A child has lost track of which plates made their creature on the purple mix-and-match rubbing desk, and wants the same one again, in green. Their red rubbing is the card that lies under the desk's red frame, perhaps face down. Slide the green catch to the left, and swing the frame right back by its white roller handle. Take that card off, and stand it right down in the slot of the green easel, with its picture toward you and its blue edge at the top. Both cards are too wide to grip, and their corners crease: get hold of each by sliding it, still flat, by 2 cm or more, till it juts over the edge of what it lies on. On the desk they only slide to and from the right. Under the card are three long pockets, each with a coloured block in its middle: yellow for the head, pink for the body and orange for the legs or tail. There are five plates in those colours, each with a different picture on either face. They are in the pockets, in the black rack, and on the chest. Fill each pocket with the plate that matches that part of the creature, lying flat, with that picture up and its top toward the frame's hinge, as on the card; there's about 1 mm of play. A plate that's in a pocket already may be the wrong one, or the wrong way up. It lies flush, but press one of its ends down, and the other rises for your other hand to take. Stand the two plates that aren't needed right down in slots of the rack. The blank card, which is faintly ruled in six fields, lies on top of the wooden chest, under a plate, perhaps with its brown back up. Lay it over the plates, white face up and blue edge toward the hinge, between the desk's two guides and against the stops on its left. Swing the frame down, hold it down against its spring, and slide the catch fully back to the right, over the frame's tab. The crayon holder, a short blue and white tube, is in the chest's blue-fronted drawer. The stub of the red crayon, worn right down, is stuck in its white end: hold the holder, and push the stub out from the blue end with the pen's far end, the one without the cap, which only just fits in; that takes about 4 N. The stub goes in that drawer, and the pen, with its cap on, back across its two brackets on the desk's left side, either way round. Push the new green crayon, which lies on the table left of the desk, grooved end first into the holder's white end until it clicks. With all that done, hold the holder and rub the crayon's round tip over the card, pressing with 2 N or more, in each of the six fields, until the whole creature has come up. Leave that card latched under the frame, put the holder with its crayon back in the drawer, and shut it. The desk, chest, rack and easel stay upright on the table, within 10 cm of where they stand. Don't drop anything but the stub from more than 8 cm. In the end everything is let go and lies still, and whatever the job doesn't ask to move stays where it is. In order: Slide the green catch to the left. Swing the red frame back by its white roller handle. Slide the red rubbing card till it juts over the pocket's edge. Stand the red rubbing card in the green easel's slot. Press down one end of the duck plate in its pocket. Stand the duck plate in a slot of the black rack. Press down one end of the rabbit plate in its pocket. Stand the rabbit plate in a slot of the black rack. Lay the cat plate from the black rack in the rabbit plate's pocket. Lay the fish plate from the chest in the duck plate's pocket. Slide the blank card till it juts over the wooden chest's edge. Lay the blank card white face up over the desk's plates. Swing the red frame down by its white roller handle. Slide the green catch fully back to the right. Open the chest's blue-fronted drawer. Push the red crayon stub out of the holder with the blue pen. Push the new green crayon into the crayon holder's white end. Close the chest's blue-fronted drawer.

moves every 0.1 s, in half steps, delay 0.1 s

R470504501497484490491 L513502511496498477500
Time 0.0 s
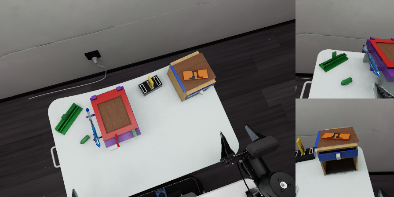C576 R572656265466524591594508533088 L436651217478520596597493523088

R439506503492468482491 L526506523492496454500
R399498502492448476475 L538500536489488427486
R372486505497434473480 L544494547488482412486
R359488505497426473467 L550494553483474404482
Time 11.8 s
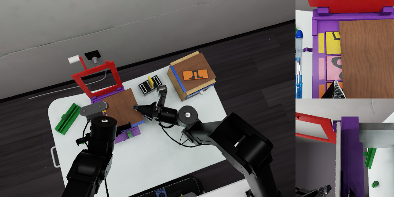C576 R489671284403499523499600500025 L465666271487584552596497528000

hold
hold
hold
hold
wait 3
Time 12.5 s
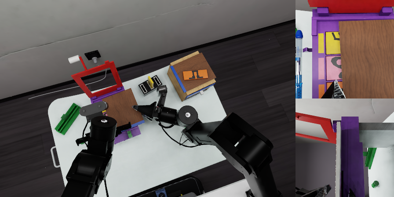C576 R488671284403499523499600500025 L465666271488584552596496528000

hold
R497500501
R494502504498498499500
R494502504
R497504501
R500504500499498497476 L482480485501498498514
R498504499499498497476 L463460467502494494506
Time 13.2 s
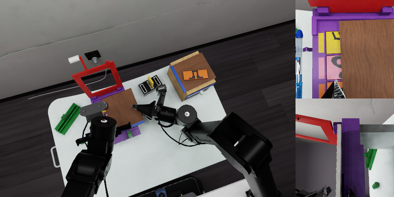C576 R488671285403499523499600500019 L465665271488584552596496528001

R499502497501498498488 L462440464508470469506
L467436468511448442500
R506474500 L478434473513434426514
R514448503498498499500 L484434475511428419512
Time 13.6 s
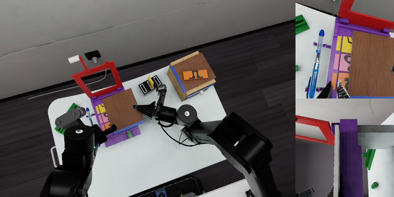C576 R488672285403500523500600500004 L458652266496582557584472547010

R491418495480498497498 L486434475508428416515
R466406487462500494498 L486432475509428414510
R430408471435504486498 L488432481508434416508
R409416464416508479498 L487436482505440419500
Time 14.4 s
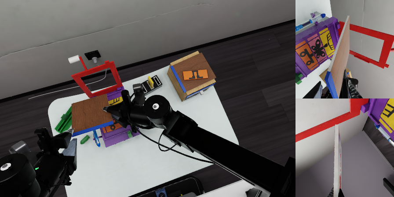C576 R466643277406530519513579440003 L452630259516570569488432572030

R481516493473510486498 L502504501
R497508503489506494498 L501504503
R500498504 L501504503
R499494504 L501504503
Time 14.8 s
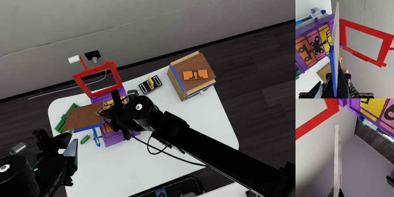C576 R462646275410541518516567428004 L452629259517570569485432572030

R497494503 L501504503
R497494503 L501504503
R499494504
R499496502
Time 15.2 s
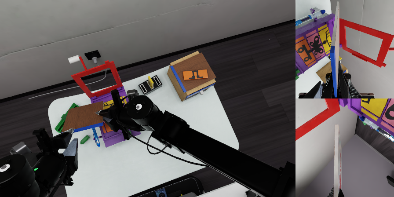C576 R462645275410540518516567427004 L452629259517570570485432572030

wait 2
L503518514
L507532528
L507534533
L507524528
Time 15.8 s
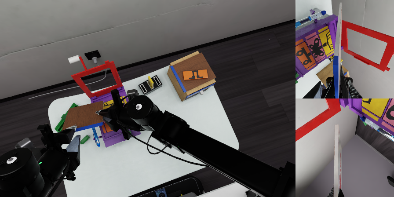C576 R462645275410540518515567427004 L453634262518570569484433573030

L500510517
L497504507
L497500501499498502469
L497500501499498502469
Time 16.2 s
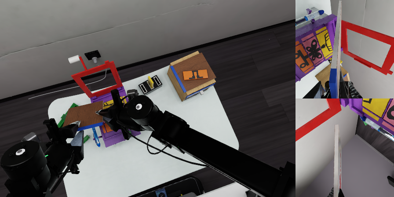C576 R462645275410540518515567428004 L454636265518570569484432572024

L497500501499498502483
hold
R500498500500500500524
R502498501500500500524
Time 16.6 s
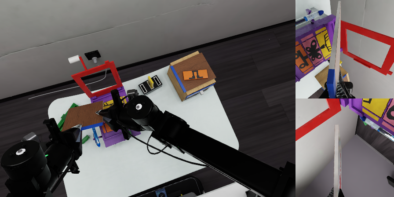C576 R462645275410540518515567428006 L454636265517570569484432572004

R502500501500500500517
R503504499 L502494501
R524494494 L483494506496494494496
R547484488 L466494511489486489496
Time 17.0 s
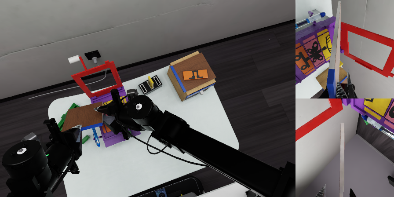C576 R463644275410540518515567428026 L453636265516571569484433573004

R560502488518492503500 L441496516471468476496
R558526488537484505500 L425498519456452464496
R559566486566476508500 L415530517446440456496
R561578485587470513500 L416564513441434452496
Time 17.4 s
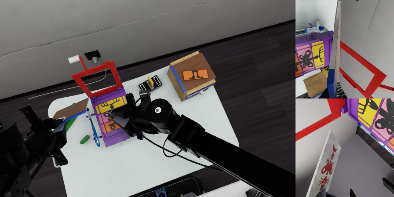C576 R474648273409536519517577438026 L441635270512580559458451576004

R558572488595472514500 L424598510445436454496
R553566490595474514500 L433612509451438460496
R538544491572482512500 L445604511464452470496
R526528488552486509500 L454592515474466477496
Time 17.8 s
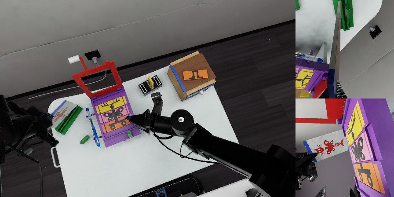C576 R485662272404519519517598487026 L425653274515592535423488563004

R510508491529492507500 L467562513488482487496
R505506493515494501500 L477542511495492492496
R501504496 L492516505
R501508496
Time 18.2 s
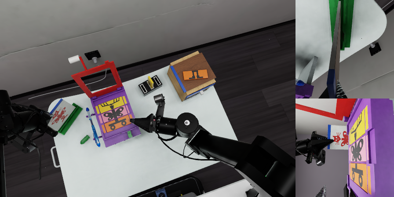C576 R487663271402512517513599505026 L419665277517594529416498554004

R501508496 L505498498
R502508494 L505498498
R501508496 L505498498
R501506496 L503498497
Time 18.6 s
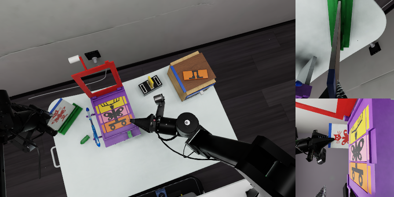C576 R487663271402512516513599506026 L419665277517594529416499554004

R501506498
R501504498
hold
hold
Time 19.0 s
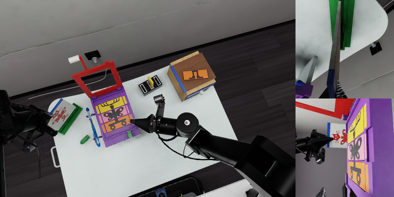C576 R487664271402513516514599506026 L419665277518594529416500554004

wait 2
L496504500
L492510499503500499496
L494512500
L495514502
L497508507
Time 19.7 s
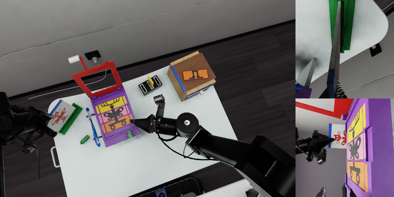C576 R487664271402513516514599506026 L418667276519594529415501553004

L497510507
L499514504
L499520502
L499522502
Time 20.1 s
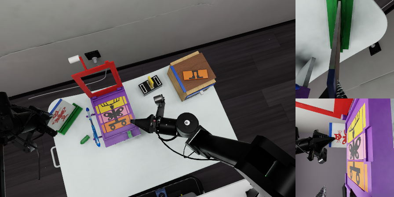C576 R487664271402513516514599506026 L418667277519593530415500553004

L499522502
L499516502
L499512502
L499508502
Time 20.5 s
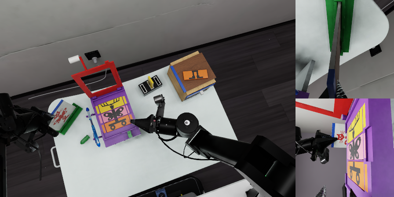C576 R487664271402513516514599506026 L418669277519593530415500553004

L499508502
L500508500
L500508500
L499506502
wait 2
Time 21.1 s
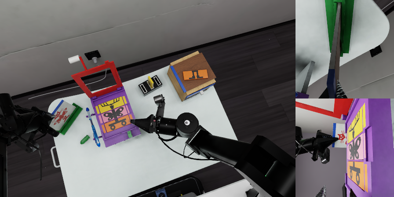C576 R487664271402513516514599506026 L418671277519593530415500553004

hold
hold
L500498500502500501520
L500498500500500500520
L495470490500500500515
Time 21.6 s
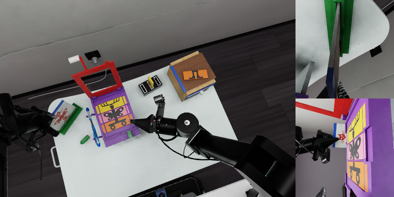C576 R487664271402513516514599506026 L418671277519593530415500553014

L489440479
L506430472507524511500
L526432476513550522500
L552448481518580537494
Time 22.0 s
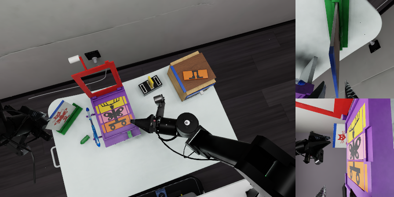C576 R487664271402513516514599506026 L417661274518593532420495560023

L568464485520598544494
L571472488524606550492
L566476490525606552495
L565486492526606555493
